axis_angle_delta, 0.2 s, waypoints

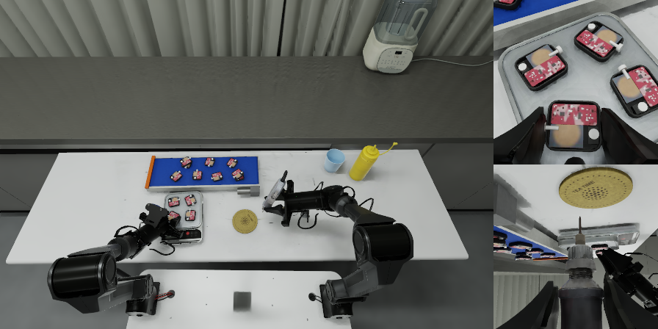R 263 -90 129, 16 84 -52, -98 18 0, 33. L 246 249 51, 68 -27 -68, -40 -91 -4, 40. Camera -133 -25 933, 57 1 -82, 1 -100 0

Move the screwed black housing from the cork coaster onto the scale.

right position: 0.0 0.0 0.0; rotation: -0.65 -0.17 0.74 0.1; gripper: 0.8
left position: 0.1 0.1 -0.4; rotation: 0.33 0.94 0.02 1.0; gripper: 0.8
